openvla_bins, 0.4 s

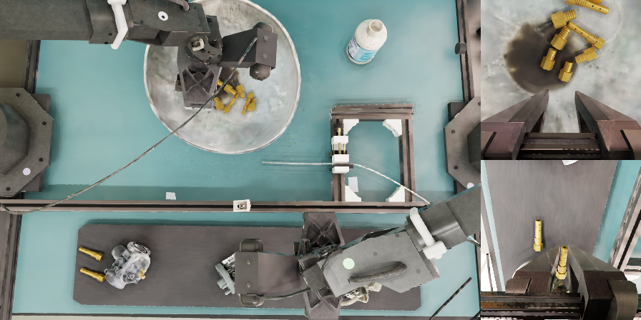R 120 163 700, 3 17 99, 1 -99 17, 6. L -65 -147 776, 0 17 99, -7 98 -17, 27. Camera 793, 0 -18 -98

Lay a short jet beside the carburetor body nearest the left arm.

127 130 140 128 128 128 0 124 134 139 127 125 111 107
